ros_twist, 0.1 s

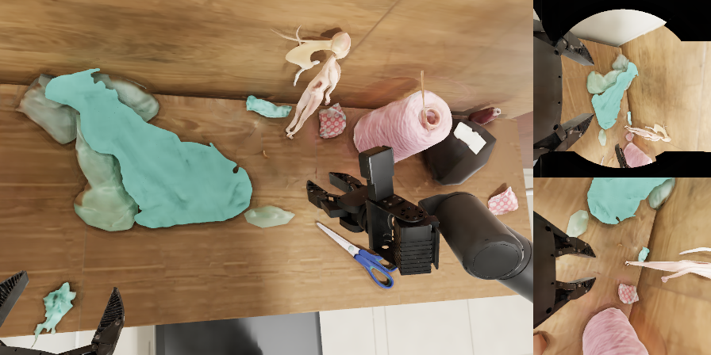R 396 -86 46, 46 18 -87, 33 -95 -3, 48. L 256 334 184, 77 -22 -60, -24 -97 4, 108. Camera 305 200 702, 15 -24 -96, -3 -97 24

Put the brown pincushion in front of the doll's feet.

right_twist: {linear: {x: -0.107, y: -0.214, z: 0.019}, angular: {x: -0.05, y: 0.18, z: 1.09}}
right_gripper: {position: 0.086}
left_twist: {linear: {x: 0.000, y: 0.000, z: 0.000}, angular: {x: 0.00, y: 0.00, z: 0.00}}
left_gripper: {position: 0.108}
